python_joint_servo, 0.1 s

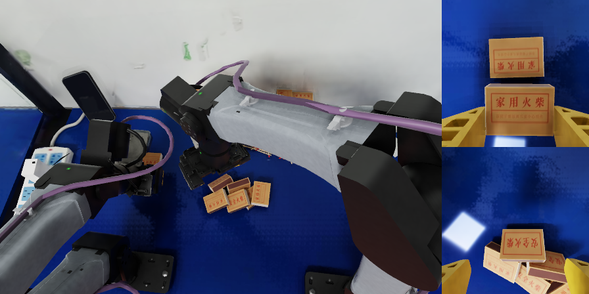R joints 54 107 79 -57 -3 18, 207 63 73, 0 9 -100, 59 -81 -7, 74. L joints -2 52 21 -34 -2 0, 196 230 37, 42 3 -91, 0 -100 -3, 49. Camera -12 -13 619, 45 11 -89, 11 -99 -7
right.servo_j([0.935, 1.866, 1.370, -0.999, -0.049, 0.306])
right.gripper.move(0.074)
left.servo_j([-0.030, 0.905, 0.359, -0.598, -0.036, -0.008])
left.gripper.move(0.049)

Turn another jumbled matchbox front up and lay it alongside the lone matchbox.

right.servo_j([0.943, 1.891, 1.397, -1.049, -0.024, 0.287])
right.gripper.move(0.075)
left.servo_j([-0.014, 0.918, 0.355, -0.622, -0.019, -0.036])
left.gripper.move(0.041)
